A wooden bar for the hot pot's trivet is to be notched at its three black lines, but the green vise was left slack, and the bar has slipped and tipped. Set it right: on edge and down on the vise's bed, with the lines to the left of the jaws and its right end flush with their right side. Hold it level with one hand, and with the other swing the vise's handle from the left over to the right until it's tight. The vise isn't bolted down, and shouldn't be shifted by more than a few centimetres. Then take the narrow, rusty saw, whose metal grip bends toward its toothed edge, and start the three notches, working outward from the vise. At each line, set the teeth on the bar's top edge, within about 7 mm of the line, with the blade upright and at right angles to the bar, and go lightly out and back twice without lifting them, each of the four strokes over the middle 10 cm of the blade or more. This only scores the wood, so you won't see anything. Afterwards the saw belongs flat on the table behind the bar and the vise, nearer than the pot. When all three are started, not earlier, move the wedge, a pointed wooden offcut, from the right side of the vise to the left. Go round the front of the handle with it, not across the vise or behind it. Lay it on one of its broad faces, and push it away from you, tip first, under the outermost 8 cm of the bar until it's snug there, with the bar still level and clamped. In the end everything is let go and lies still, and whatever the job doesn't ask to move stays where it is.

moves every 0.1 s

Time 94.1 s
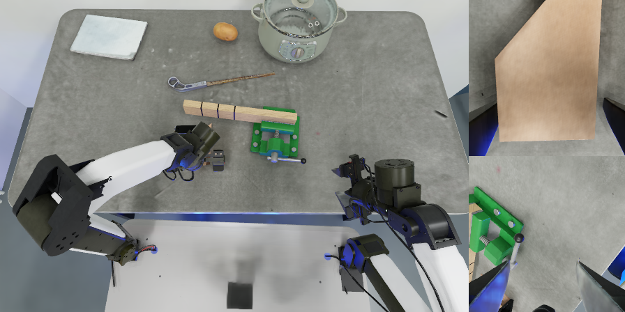C569 R563666298474584548524554419058 L472695318499597524600500502087

L500498487506498500500
L500497490505498500500
L500497493505499500500
L499498494504499501500
L499498495504499501500
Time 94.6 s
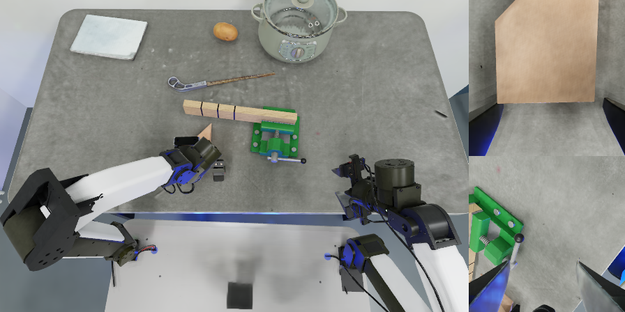C569 R563666298474584548524554419058 L473695312499596529600500503087

L499498495504499501500
L499498495504499500500
L499498496503499500500
L499497499503499501460
L499497501502499501460
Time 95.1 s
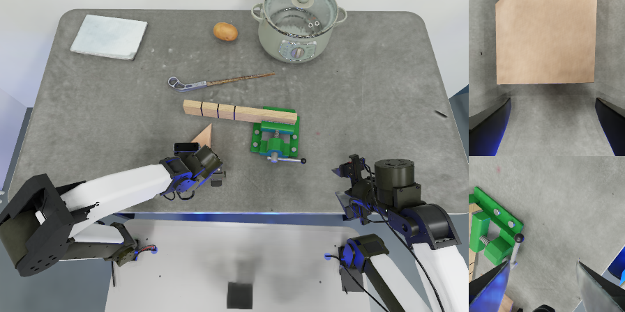C569 R563666298474584548524554419058 L473695310499595532600500503064

L498498502502499501460
L498498502501499501477
L498498501501499501490
L498498501
L499498501
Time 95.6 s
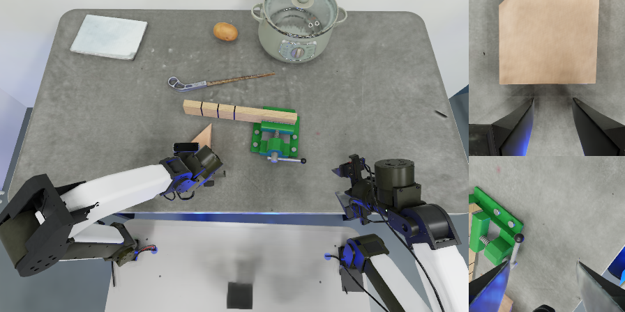C569 R563666298474584548524554419058 L473695310498594533600500504033

hold
hold
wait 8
L500500508
L499500515
L499501524
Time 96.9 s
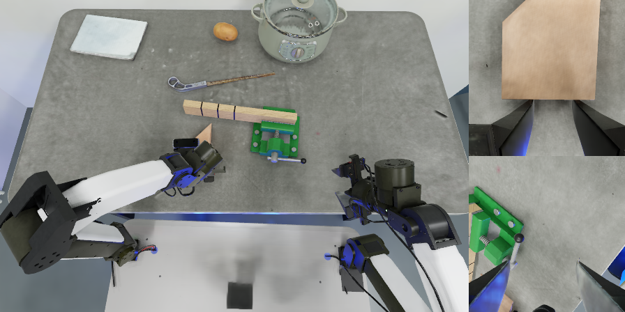C569 R563666298474584548524554419058 L472694313498594534600501505033

L499501528
L500501531
L500501530
L501501520
L501501516
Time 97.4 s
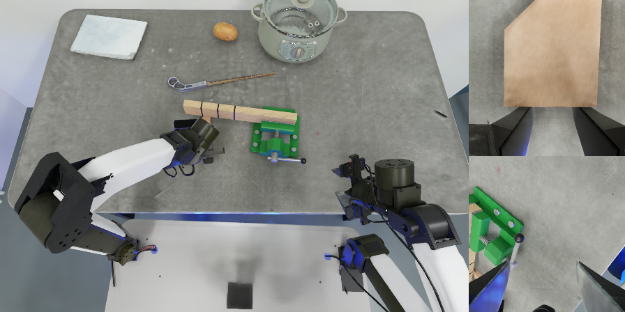C569 R563666298474584548524554419058 L471694326497594534600501506033

L501502516
L501502517
L502502514
L502501509
L502501507
